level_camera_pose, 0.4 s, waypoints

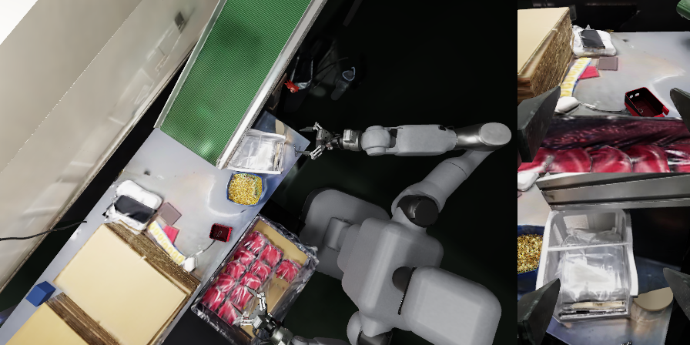R 165 1055 197, -81 58 10, 12 0 99, 88. L -84 1052 -425, -77 26 58, 61 3 79, 88. Camera 1322, 0 100 6, 100 0 0
R541764299419558510512500599088 L479763144423526558561503579088

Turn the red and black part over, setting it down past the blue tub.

R535765291418557495508520598088 L475767151423538552556499583039
